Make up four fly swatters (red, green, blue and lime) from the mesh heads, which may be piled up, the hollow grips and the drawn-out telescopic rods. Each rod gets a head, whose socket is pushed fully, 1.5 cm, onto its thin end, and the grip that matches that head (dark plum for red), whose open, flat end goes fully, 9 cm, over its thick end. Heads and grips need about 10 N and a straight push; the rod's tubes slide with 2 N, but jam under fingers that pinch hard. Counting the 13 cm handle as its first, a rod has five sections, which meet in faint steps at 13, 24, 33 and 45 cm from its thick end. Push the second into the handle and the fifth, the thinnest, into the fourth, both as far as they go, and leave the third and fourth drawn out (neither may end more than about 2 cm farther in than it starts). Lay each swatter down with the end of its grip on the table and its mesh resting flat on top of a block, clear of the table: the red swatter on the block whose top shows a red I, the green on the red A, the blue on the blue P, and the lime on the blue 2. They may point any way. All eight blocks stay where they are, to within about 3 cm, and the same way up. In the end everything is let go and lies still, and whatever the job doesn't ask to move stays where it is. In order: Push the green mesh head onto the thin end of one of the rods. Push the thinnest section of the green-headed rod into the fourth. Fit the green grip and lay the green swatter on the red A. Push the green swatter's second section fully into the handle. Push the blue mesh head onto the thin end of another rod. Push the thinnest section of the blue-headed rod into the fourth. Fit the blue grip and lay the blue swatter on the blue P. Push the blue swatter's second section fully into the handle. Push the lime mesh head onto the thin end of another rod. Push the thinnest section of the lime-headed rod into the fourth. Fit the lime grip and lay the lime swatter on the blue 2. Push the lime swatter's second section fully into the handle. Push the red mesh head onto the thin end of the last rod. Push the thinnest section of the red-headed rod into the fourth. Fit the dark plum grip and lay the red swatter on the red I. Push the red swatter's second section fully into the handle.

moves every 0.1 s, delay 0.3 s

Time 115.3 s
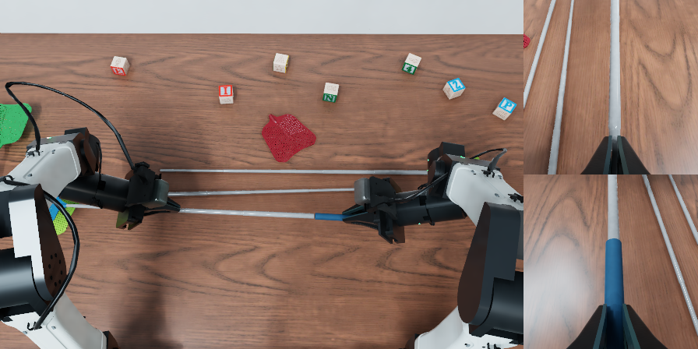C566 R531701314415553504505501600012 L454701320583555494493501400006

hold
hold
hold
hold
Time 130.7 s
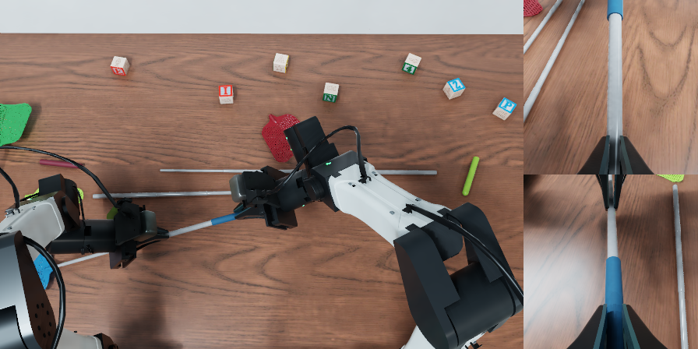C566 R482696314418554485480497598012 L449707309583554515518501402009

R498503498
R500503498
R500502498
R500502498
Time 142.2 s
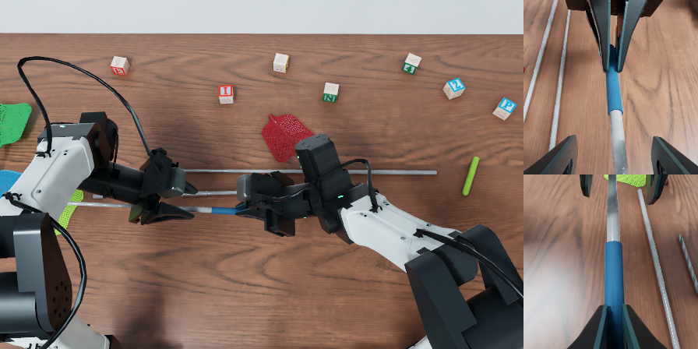C566 R483696316412548503500494600012 L462688319584554491493494400058

R561532502496519490490 L507490524502492485500
R561533500495518490490 L508490525499491484500
R561535497494518491490 L509490525498491483500
R560535495493518491490 L510490523496491482500
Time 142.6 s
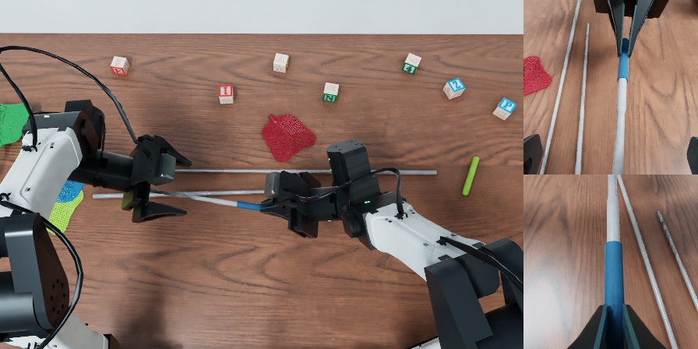C566 R497697319414548516514494599012 L462684325587550498496504400089

R560535491492517491490 L510490521495491482500
R559534490493516491490 L511492518493492481500
R558534489493516492490 L512495513489493481500
R557534487493516492490 L511498511487493481500
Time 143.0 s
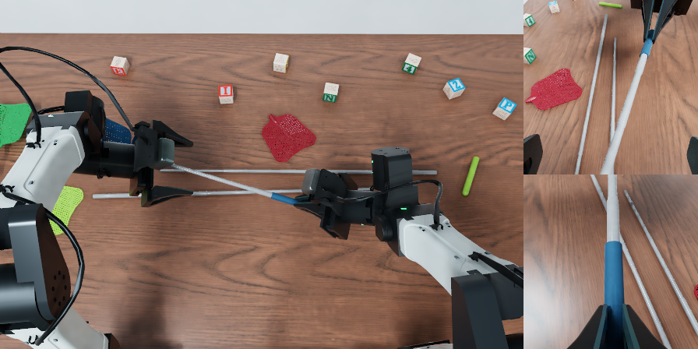C566 R513698321417548528529494596012 L463683336591541509505512401089

R555534485492515493490 L512499509487494481500
R554533484492515493490 L512503505485495481500
R553533482492514493490 L512507501482496481500
R552532480492514494490 L511511498481497482500
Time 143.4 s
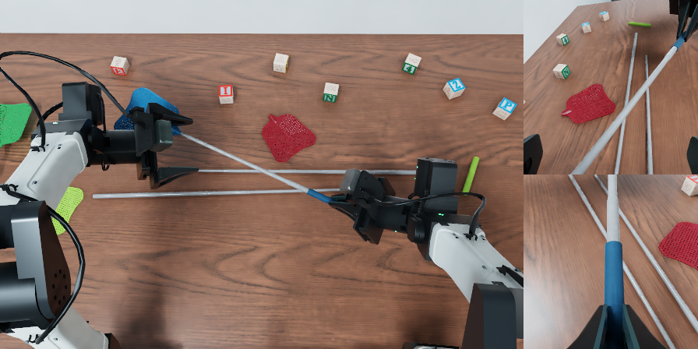C566 R529699321422549540542493590012 L464681345594529520515519403089

R550530480493513494490 L509525493478500485500
R549529480493513494490 L508539489476502489500
R548528481492512495490 L507545488481503492500
R549528482492512495490 L507531488488504494500
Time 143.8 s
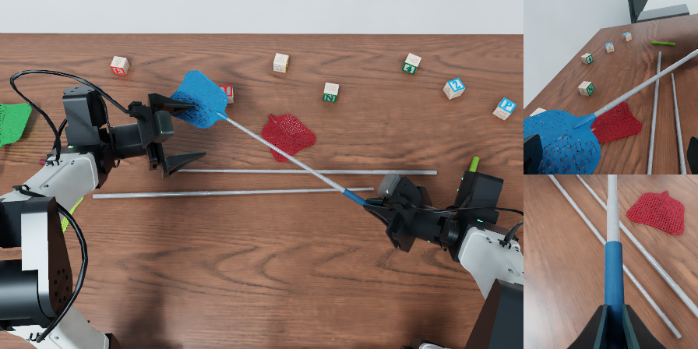C566 R545700319429549550555494584012 L466682351595517527524518405089

R549527482492512495490 L506518487490504495500
R547527480492511496490 L505507487493504496500
R545527478491511497490 L505505487494504496500
R544528477491511497490 L505505487495504496500
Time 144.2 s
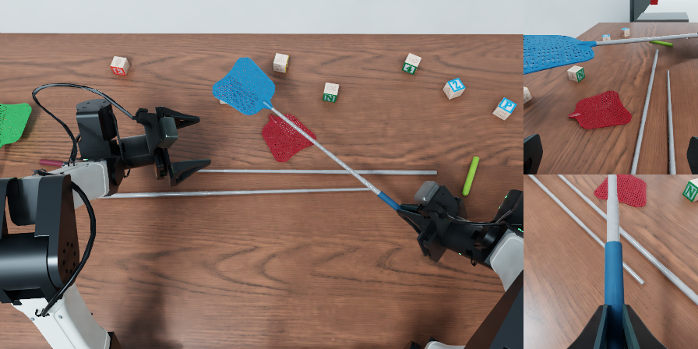C566 R560701317437549560565492575012 L466692351595517526525506403089

R543527475491511498490 L505505487495504496500
R541527474490511499490 L505504490496504497500
R540527474490510500490 L503502494497503498500
R539527474490510501490 L502502496
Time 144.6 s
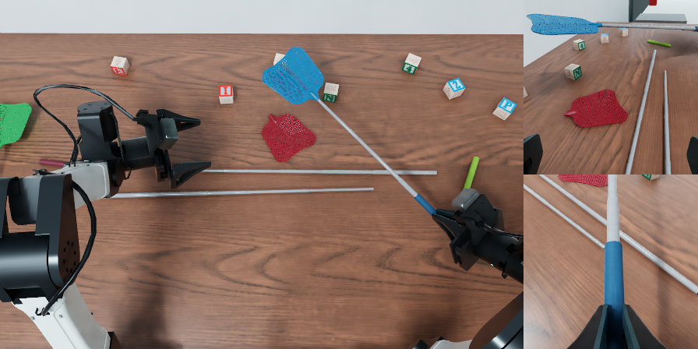C566 R576701315446549568575490566011 L467693349596516524524503403089

R538528472490510502490
R536528470489511503490
R534528469489511503490
R533528469489511504490
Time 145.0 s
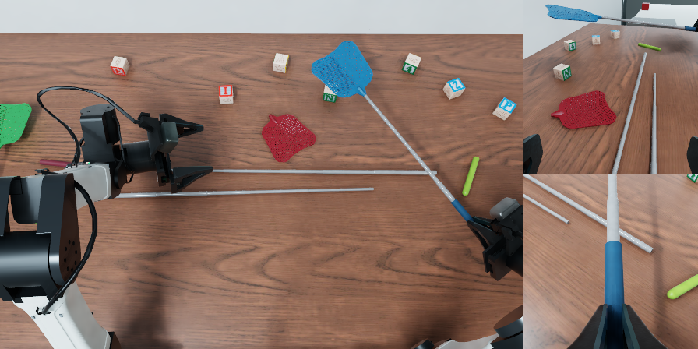C566 R591701311456550575582489556011 L468693347597514521522500402090

R533528468489511505490
R532529468489511506490
R531529468489511507490
R530530467489511508490
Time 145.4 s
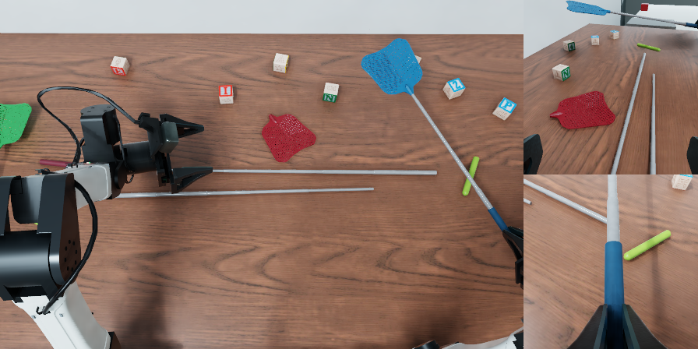C566 R606701306466549580588487545011 L468693347597514521522500402090

R529530466490512508490
R528531466490512508490
R527531466490513509490
R526531467490512510490
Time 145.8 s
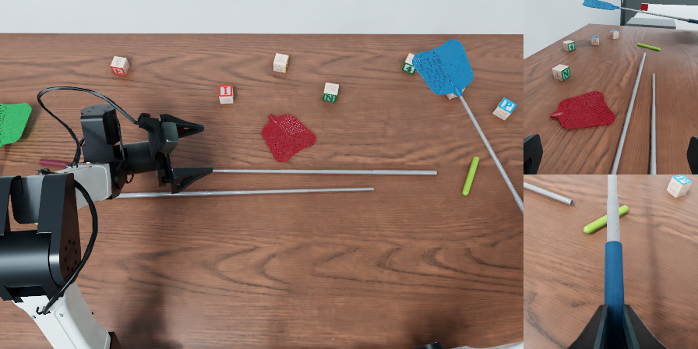C566 R621702300477549584593486533011 L468693347597514521521500402090

R513531472490510511490
R509536475491509512490
R507540476491508512490
R508542476491509513490
